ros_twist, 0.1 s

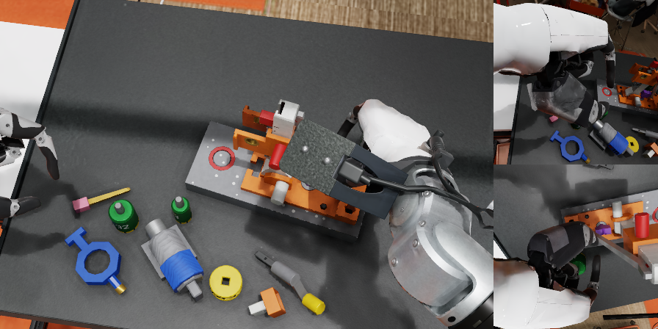R 393 -86 145, 10 47 -88, 98 -20 0, 18, tips 10 88 181, 0 121 181, -11 82 116, -28 85 117, -46 87 119. L 279 189 220, -14 -74 -65, -89 38 -24, 24, tips 6 -83 183, -4 -124 180, -16 -84 118, -33 -83 117, -51 -87 118. Camera 93 -33 765, 40 6 -91, 14 -99 0

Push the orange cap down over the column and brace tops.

right_twist: {linear: {x: -0.004, y: -0.004, z: -0.005}, angular: {x: 0.00, y: 0.00, z: 0.00}}
right_gripper: {position: 0.027}
right_thumb: {thumb_x: 0.000, thumb_y: 0.000, thumb_z: 0.000}
right_index: {index_x: 0.000, index_y: 0.000, index_z: 0.000}
right_middle: {middle_x: 0.000, middle_y: 0.000, middle_z: 0.000}
right_ring: {ring_x: 0.000, ring_y: 0.000, ring_z: 0.000}
right_little: {little_x: 0.000, little_y: 0.000, little_z: 0.000}
left_twist: {linear: {x: 0.000, y: 0.000, z: 0.000}, angular: {x: 0.00, y: 0.00, z: 0.00}}
left_gripper: {position: 0.028}
left_thumb: {thumb_x: 0.000, thumb_y: 0.000, thumb_z: 0.000}
left_index: {index_x: 0.000, index_y: 0.000, index_z: 0.000}
left_middle: {middle_x: 0.000, middle_y: 0.000, middle_z: 0.000}
left_ring: {ring_x: 0.000, ring_y: 0.000, ring_z: 0.000}
left_little: {little_x: 0.000, little_y: 0.000, little_z: 0.000}
